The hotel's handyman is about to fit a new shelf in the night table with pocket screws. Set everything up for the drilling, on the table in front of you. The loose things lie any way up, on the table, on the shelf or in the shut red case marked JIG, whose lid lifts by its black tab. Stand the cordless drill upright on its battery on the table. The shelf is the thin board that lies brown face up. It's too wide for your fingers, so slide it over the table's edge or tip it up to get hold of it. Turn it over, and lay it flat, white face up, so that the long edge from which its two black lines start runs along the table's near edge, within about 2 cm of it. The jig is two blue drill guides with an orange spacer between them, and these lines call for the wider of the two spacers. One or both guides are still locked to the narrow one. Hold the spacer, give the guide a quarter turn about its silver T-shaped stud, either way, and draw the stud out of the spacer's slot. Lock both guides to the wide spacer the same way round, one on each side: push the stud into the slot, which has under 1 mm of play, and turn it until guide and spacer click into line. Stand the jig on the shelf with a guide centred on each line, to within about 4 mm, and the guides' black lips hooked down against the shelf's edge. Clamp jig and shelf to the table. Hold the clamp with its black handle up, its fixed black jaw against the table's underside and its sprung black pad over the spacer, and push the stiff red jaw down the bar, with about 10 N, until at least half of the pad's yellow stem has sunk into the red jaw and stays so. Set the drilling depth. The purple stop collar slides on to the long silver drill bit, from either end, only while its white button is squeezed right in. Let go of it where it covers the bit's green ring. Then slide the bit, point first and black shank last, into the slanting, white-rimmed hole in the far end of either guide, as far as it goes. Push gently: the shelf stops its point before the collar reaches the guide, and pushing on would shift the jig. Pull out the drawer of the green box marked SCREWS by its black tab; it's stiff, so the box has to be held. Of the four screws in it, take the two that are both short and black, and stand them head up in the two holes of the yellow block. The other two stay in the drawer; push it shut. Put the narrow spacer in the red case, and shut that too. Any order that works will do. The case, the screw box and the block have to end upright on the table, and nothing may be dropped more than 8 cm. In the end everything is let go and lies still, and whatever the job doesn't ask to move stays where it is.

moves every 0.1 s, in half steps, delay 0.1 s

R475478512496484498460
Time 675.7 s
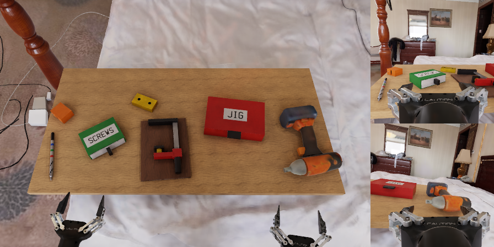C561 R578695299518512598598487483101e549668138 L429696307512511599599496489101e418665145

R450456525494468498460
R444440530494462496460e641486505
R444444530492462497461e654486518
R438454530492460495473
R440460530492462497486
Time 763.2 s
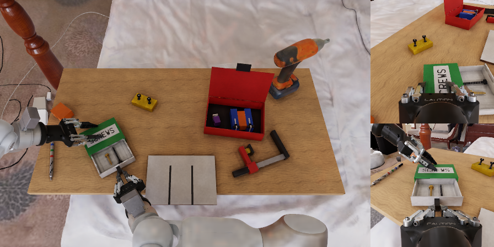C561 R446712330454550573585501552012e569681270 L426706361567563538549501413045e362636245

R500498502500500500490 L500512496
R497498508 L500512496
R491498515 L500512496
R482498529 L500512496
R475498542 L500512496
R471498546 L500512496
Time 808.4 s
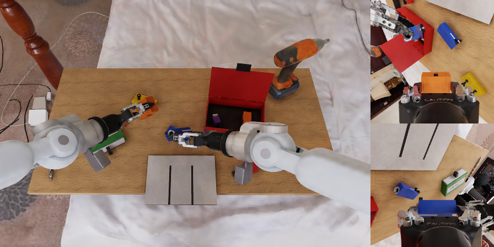C561 R490684345428555542431446452080e617614264 L473677365557548567437578497060e374594262

R508490493512496497490 L551486485497498486490
R519484489512504501490 L559482484495496482490
R523482482512506501490 L571480477495498480490
R513486485508502501490e520512473 L549486485497498486490e501522514
R509488487508502501490e516512477 L535496478499500492490e499520508
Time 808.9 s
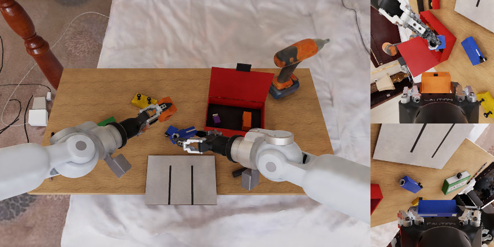C561 R494681343429552548430452447080e620613260 L487673361561543567448585492060e376596266

R511488489508504501490 L526500474
R509488487506502502490 L524504472
R507490491 L523502478498500498490
R506492494504502500490 L519500483
R506492496 L515498485
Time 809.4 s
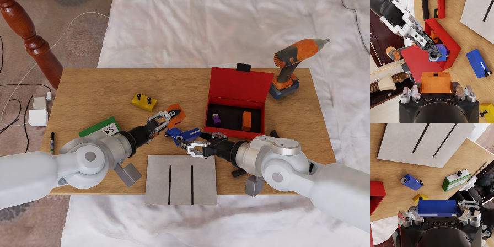C561 R497679341430549552428455447080e623615256 L492674356561542567450586492060e376598268

R504492494504500502490 L513500487500502498490
R504492496 L513502487
R504494494504500502490 L511500489
R504494494 L513500489
R502498496 L510498493e498510502
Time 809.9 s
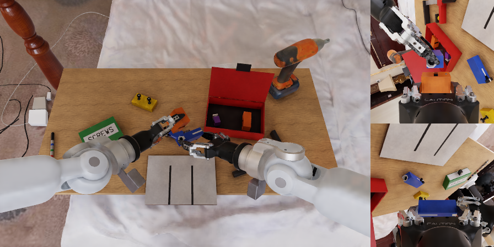C561 R498678341430547554428456446080e624615254 L494674353562542567451587492060e377598269

L506498496e496510500
hold
hold
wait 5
R494496502500500502490
R486494507502500504490
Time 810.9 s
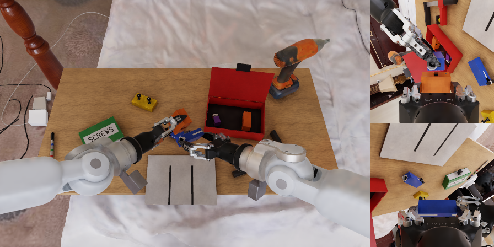C561 R498677340430547554429455446080e624615254 L495674352562541567451587492060e377599269

R487496509
R491496511
R495494512
R493494511
R491494513
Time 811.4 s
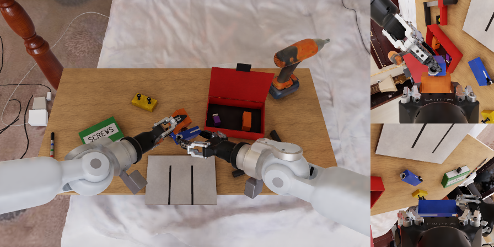C561 R496677342429545554429455445080e623615256 L495674352562541567451587492060e377599269

R491494515
R493494515
R495496510
R498498504
hold
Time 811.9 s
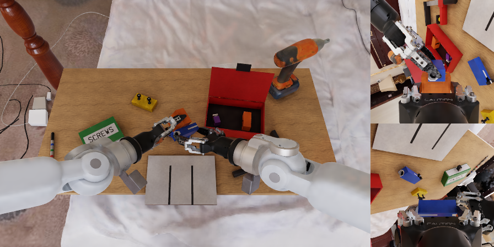C561 R494676344429545554429455445080e622615258 L495674352562541567451587492060e377598269

hold
R500498502507504487490 L500502500493496511490
R500500504514506475490 L498502500484492523490
R500494504518508471490 L500496500482492529490
R500494504520508471490 L500496500484494529490
R500496504520508473490 L500496502484494529490
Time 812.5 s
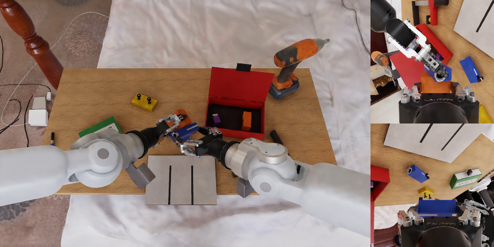C561 R495677344440551562421473445080e619612261 L494675352550558564438576480060e382591272

R500496504518508473490 L500498502482494529490
R502496504518508471490 L502498502482494529490e556458524
R502496504520506471490e468496536 L502496502484492527490e560462526
R502496504520506471490e465500540 L502498502482492527490
R500496504518508473490 L500498502482492529490
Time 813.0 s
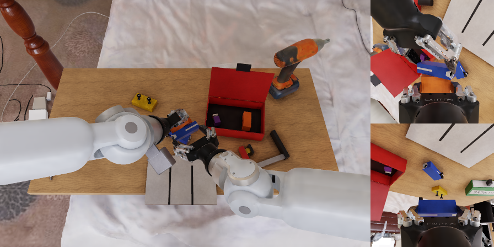C561 R496678345461553575414508450080e610608271 L494675352526581553422550463060e399578278

R500496504518508471490 L500496502482492529490
R500496504520508471490 L500498502482492529490
R500496504513504483490 L500496504491496517490
L502496502e508502505
R498498502500500500522
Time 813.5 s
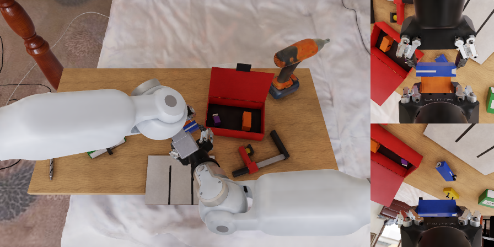C561 R496677346475549583415529457080e601607279 L494675352507589545416530455060e413572282

R498500500500500500522
R498500500500500500516
hold
hold
hold
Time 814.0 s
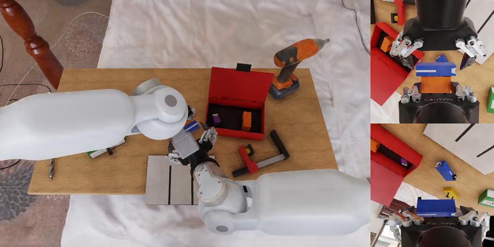C561 R496677346474549583415529457100e603606278 L494675352508589545416530455060e413572282

hold
R508484475
R517470451
R515468449
R535480478494490498460e558494444
R558488502486484495460e588494408
R565486518490490497463
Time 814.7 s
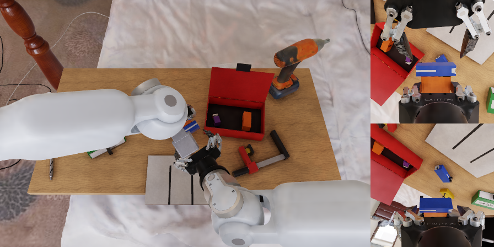C561 R504673338470555578419528449070e610604270 L494675352508589545416530455060e410573282

R544500529488488497482 L470498498491496491490
R532524536482484495493 L441496494485494481490
R533522540486488495500 L440496498487494483490
R525528536484490495500 L446494496487494483490
R512538535482486493500 L439490492487494479490
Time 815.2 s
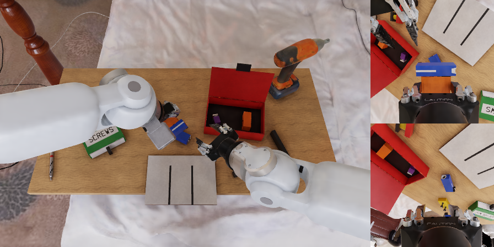C561 R510677344461566564428521434053e618602260 L484675350518592535422535448060e397578276

R512536535484488495500 L436490498489492481490e421544461
R504538532484488495500e470474528 L438492498491492483490e427548461
R494544530482486493500e457468541 L438492496491494481490
R492544535482486493500 L432492497491492481490
R482546535482488493500 L430492497493488482490
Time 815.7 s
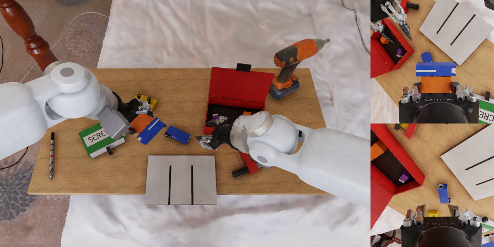C561 R508687351456578546439512421053e610598268 L466673349532591527433542439060e379588265

R470552534482490493500 L430492497495488482490
R464552528482490495500e424482561 L431490495495490482490
R462550525486492495500e422482555 L429492495497488486490
R458544525490494495500 L432490499499486490490e458550449
R447542520490494497500 L434490496499486490490e462552448
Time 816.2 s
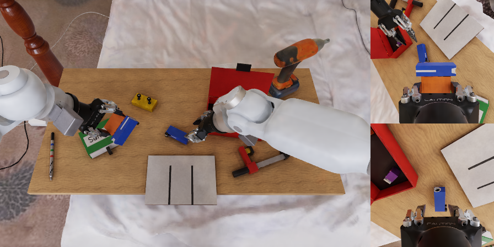C561 R497699356456585530447502415053e594596281 L447672347540587528446547431060e367598252

R471530512492496499500 L462492499501490492490
R492512507e471482510 L458492499504488496490
R504502506e480470501 L444490496504486496490
R504500502 L431490495504482496490
R504502500 L431492495504480498490
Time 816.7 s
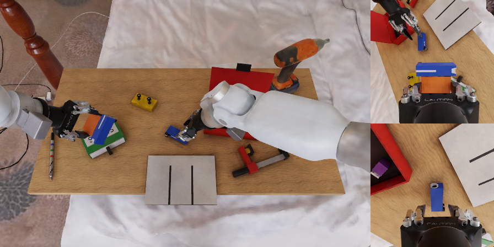C561 R493703358456586526449500414053e585594286 L432670346540585534458551425060e360608240

L433490494504480500490
Re488480499 L439490494504482500490
Re484476499 L464492496504488500490
L472492498504490500490
L470492498502490502490
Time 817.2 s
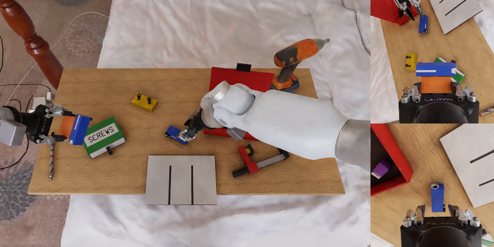C561 R493703358456586526449500414053e583592286 L419669345535584542470553420060e357616230

L470492500502490502490
L478490499504492502490
Re486480499 L482492499502494500490
Re484480499 L488494499502496500490
L486492503502496502490
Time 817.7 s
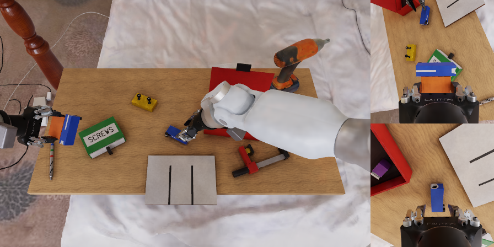C561 R493703358456586526449500414053e582591286 L412669344531584545475553419060e357619227

L486494501502496502490
L488492501502496500490
L488494501502496500490
L494494502
L500494502
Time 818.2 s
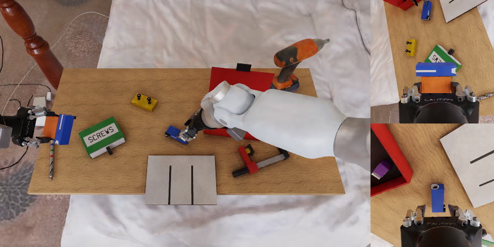C561 R493703358456586526449500414053e582590286 L409669344529584547478553418060e356620225

L502494502
L502494502
hold
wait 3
R494516502
R488532503502498500500
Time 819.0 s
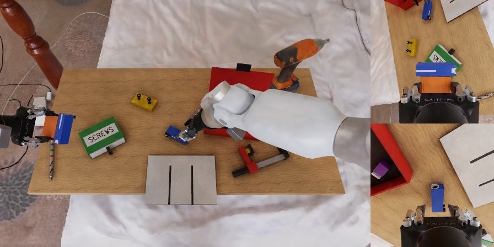C561 R492704358456586526449500414053e581591287 L409668344529583547478553418060e356620225

R488544505500496502500
R490544507
R495532508
R494518506
R501508508502500500466
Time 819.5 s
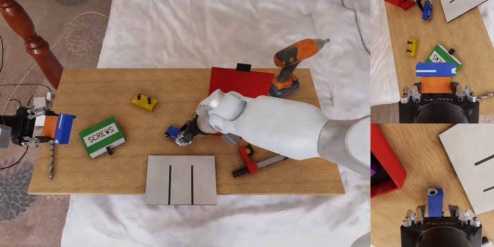C561 R489712358455586525451499413053e578595290 L409668344529583547478553418060e356620225

R502502506502500500466
R502502504502500498476
R504502504500500498490
R504502502500500500490e508508499
R504502504500502500490e508508499
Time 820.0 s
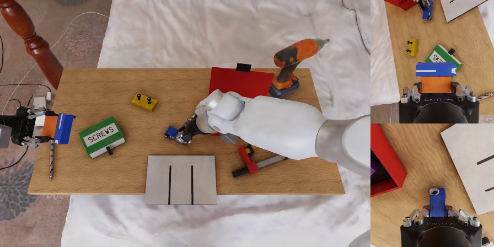C561 R489712359454585525451500413030e578595289 L409668344529583547478553418060e356620225

R504472502 L527496510504494494490
R502440500 L556494522509486487490
R498428504 L561498518507488487490
R498446504497506512490 L563504514505490486490
R502466500490512523490 L565500520507486483490
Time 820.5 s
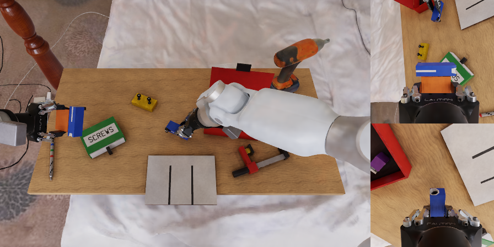C561 R490702359453585525449497414030e581592287 L421665350532576556492561421060e357619227

R506478502489514521490 L559502514505488488490
R502480504491514521490 L561502514505490488490
R502478504490514523490 L565500520507488483490
R504482502489512521490 L559502516505490486490
R504482506491512521490 L559504516505490486490
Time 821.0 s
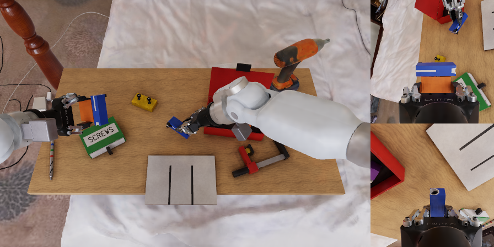C561 R491697359441578523441478422030e590595284 L436663356534567565511566426060e358615233

R502478506492514525490 L565500520507490482490e508496536
R506482506491514521490 L559502514505492486490e508500534
R504482502489514521490 L559500518505490484490
R502480502490514525490 L568496522507490482490
R504484502491512521490 L559502516505492486490
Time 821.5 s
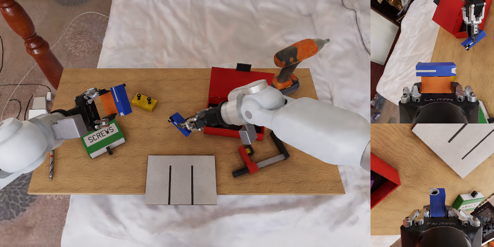C561 R492693360430567525438459433030e597600281 L452661362537556574529568433060e360613242

R504484502489512521490 L559500516505492484490
R502478502490514523490 L564496522507490482490
R506482504491514521490 L561500518507494483490
R506480502490514525490 L532504506487480461490
R506474502486518529490 L508508499470464438490
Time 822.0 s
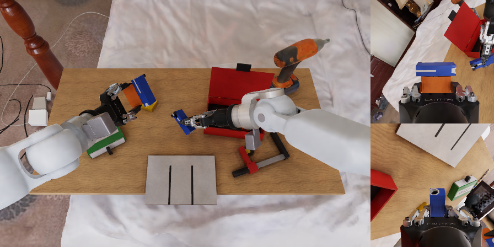C561 R493689360421555528440441446030e604606277 L466660366539547579552559438060e364612253

R510476503486520531490 L498500502467460432490
R506474502486518531490 L498502500467460430490
R508476501484518531490 L494500502467458430490
R508474503486520531490e532542474 L496502500465458432490
R510474501486520531490e532544472 L496500500465460432490
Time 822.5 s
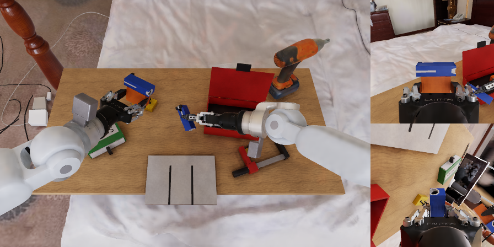C561 R496683362415537537451420466030e610613272 L466660366539547579591492460060e364618254

R508474499484520533490 L498502500467460432490e498530498
R508474501486520531490 L494502502467458432490e498534498
R508474501486518531490 L496502502467458430490
R508472501486518531490 L494500502467458430490
R510474501486520531490 L494502500465460432490
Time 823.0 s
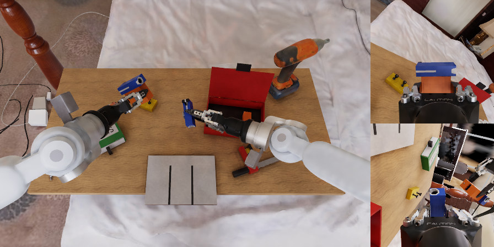C561 R499677363415518549471405486030e616621266 L466660366539546579570429506060e365624255

R508476499488516529490 L523498512485474453490
R508480499490514525490 L550492527504486474490e523542543
R508480501491514521490 L563500520507494482490e529548548
R506480500491512521490 L563500518505494480490
R506478502490512523490 L565496520507494480490
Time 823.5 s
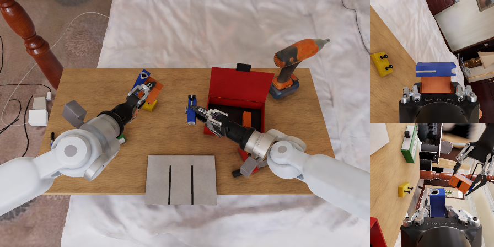C561 R501672364420506559492400499030e618626263 L477658371540536584544412517060e369632262

R508480501491512521490e509526483 L563500516505496484490
R506480500493512518490e509526483 L554512500501496492490e536556534
R506482502493512517490 L546514493e532558526
R504482500495508514490 L545516485
R506484502497506512490 L533508490
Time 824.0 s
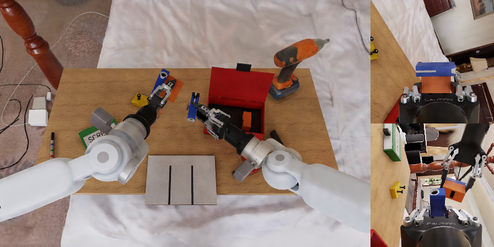C561 R502669364426499567508401508030e620631260 L490660371540532586537409517060e377641271

R506488502497506510490 L528510492502500498490
R504490502498504506490 L516510495e512532501
R506482502495508512490 L506508496e506532496
R510478505493514518490
R506480500493512518490
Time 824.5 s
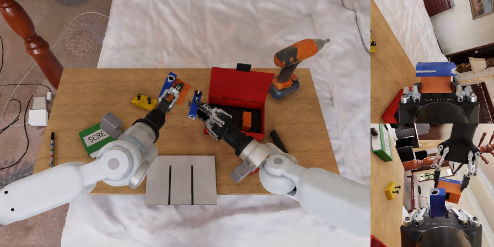C561 R504667365431495573519403512030e620633259 L494661370540531587536408516060e380646273

R506480500491512521490
R508478501491512521490
R506478500491512521490 Le506524494
R504482500497508512490 Le506528494
R500488498
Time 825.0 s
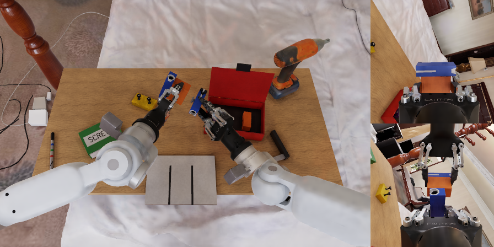C561 R506664365440492580535408517030e620636258 L494661370540531586536408516060e381648273

R500492502e502510494
R500492502e502510494
R502492502
R504492502
R502494502
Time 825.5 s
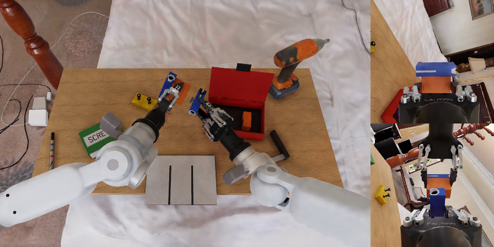C561 R505664365440491580536408516030e620637258 L494661370540531586536408516060e381649272

R502496502
hold
hold
hold
R490496503498498500490
R482492505498496502490
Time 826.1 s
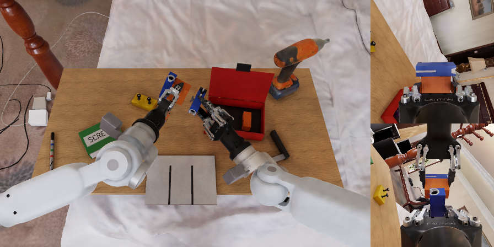C561 R505663365440491579535408517030e620637258 L494661370540531586536408516060e381649272

R484490505
R488494505
R490496505
R488494505
R488496505
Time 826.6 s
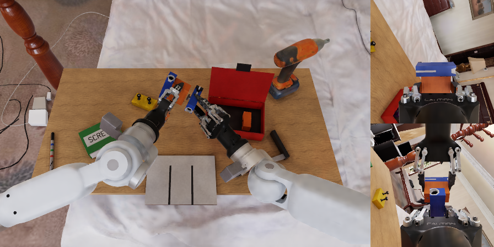C561 R503662366439491579536408517030e619638260 L494661370540531586536408516060e381649272

R486496505
R486496507
R484494505
R490496503
R494498500
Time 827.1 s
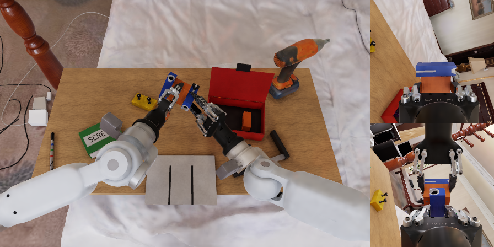C561 R500661367439491579536408517030e618637261 L494661370540531586536408516060e380650271

R496498500
R496498500
R496498500
R496498500
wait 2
R498500500486494505490 L502500500512506495490
R498500500473490510490 L502498500525510488490
R498500496471490512490 L502502496529510488490
R498502494471490512490 L502504496529510488490e493550454
R500504496469490512490 L504504496529510488490e497554456
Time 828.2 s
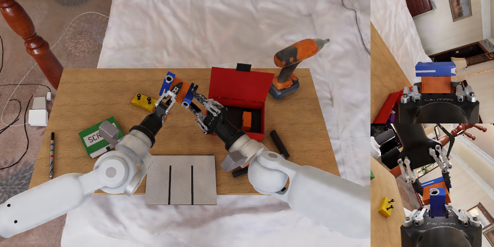C561 R500661368435500576542416536030e619635260 L494660371546511588529404497060e378655265

R500502496469490512490 L502504496529510488490
R500500496471490512490 L504502498531510488490
R500500498471490512490e505502490 L504504498529512488490
R502502498471490512490e503504492 L504506500529512488490
R502500500471490512490 L504504500529510488490e527548488
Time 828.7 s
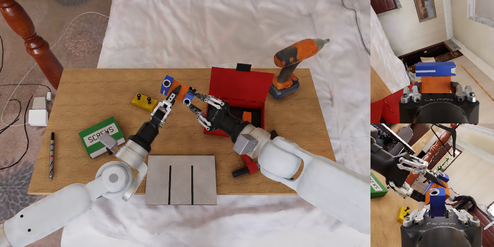C561 R499662368427514566546438564030e621633258 L493659370555477580515408464060e380666258

R502502500469490512490 L504506500529510488490e534550492
R500500500471490512490 L502502500529510486490
R502500500484496507490 L502504502518506493490
L502506502
R500500500500500500522 L502504500
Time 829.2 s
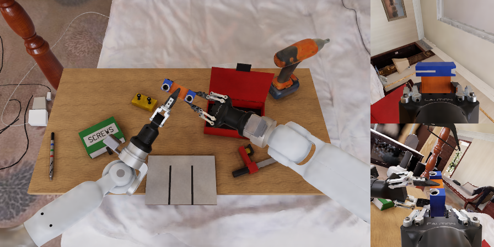C561 R500663368422520559546455577030e621632258 L494659370557458571505416446060e385674257

R500500500500500500522
R500500500500500500516
hold
hold
hold
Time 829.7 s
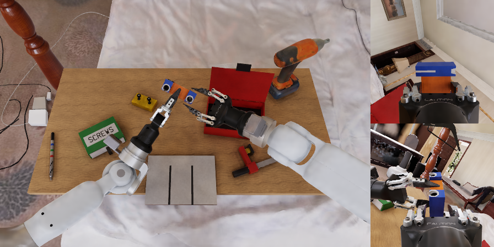C561 R499662368421520559546455577050e622631257 L494660370557458571505416446060e385674257

hold
R523496482
R548490465
R550488467
R540500469495500488492
R538512465490500477492e520484463
R536518474488500469495e514482475 L500490506493498515490
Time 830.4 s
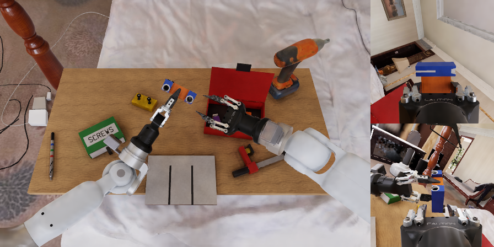C561 R510663359424530558542454579044e626628249 L494660370557458571505416446060e384672257

R527520478488500467500 L501478510486498527490
R523518482490500467500 L498458504488500531490
R523522480488500467500 L502460500490502531490
R523526480488498465500 L502474494488502531490
R521526479490496465500 L499480490488502531490
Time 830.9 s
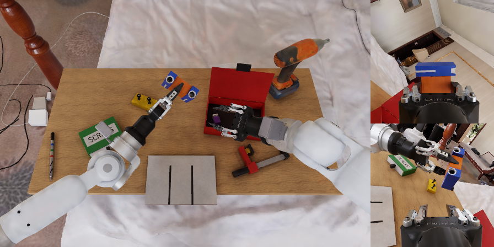C561 R517670354438559552527454585043e627622248 L494657372564486575530414459060e377661258

R523528478490498465500 L501488484490504531490e478462497
R525530478490498465500 L501492482490504531490e484468497
R524530476490494465500 L497496480488504531490
R526532476490494465500 L497492478488504531490
R531534478490494467500 L498498476488506531490
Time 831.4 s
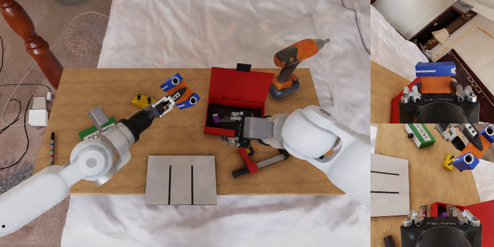C561 R524679348459581543508457590043e624614255 L495659367567516573553422468060e372651259

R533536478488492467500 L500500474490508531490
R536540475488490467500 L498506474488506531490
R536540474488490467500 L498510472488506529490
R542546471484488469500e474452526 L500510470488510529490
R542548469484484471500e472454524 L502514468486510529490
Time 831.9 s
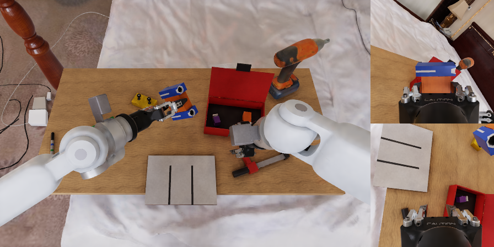C561 R532689340481594529487469594043e618606261 L494663359563544563572436473060e372644263

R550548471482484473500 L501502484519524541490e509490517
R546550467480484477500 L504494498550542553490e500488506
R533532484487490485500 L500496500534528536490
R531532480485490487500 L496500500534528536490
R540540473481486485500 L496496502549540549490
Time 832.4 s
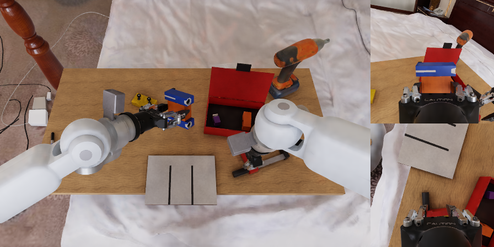C561 R541700332496599512470487595043e613600266 L495663357562550560577479439060e373639266

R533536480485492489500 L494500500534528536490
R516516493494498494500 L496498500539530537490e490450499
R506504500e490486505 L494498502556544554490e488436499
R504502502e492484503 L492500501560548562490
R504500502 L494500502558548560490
